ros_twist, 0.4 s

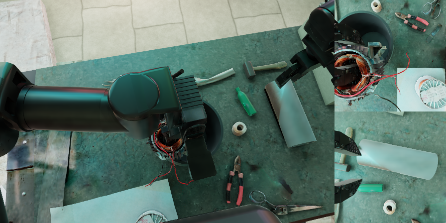R 475 -423 177, 0 0 -100, -32 95 0, 52. L 301 -33 251, -1 -1 -100, -14 99 -1, 42. Camera 166 20 870, 33 -3 -94, -10 -100 0

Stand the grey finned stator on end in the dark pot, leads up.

right_twist: {linear: {x: 0.000, y: 0.000, z: 0.000}, angular: {x: 0.00, y: 0.00, z: 0.00}}
right_gripper: {position: 0.053}
left_twist: {linear: {x: 0.009, y: -0.053, z: -0.003}, angular: {x: 0.02, y: 0.01, z: -0.05}}
left_gripper: {position: 0.000}
